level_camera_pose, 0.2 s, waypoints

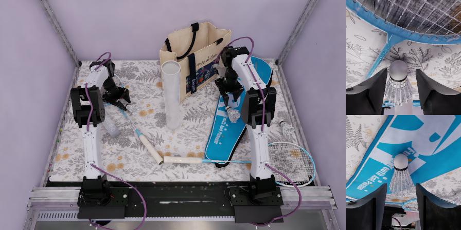R 254 869 595, 2 100 -7, 95 0 33, 46. L -255 940 624, 16 98 -8, 42 1 91, 43. Camera 961, -1 86 51, 100 2 0
R563717399502600493595500533046 L436735406516598492542501591043

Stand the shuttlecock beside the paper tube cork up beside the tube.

R564717396504599489594500534046 L436735406516598491542501591043
